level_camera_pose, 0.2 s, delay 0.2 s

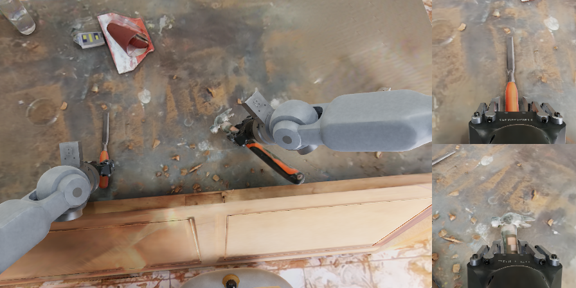R 44 908 400, -37 86 34, 67 0 74, 31. L -312 954 327, -4 86 50, 100 0 9, 43. Camera 973, 0 93 37, 100 0 0
R511727350463586534567500574031 L422738332496586550600500509043

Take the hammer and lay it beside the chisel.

R509725350453582532570512571000 L423726331496586550600499509044
